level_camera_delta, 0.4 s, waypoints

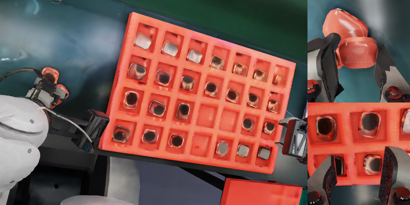R 564 580 -140, -26 97 2, 31 6 95, 39. L 72 687 -53, 32 94 14, -41 27 -87, 29. Camera 709, 40 91 -9, 92 -40 0

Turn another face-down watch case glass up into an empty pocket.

R421493527502513537499 L507461502503506488488
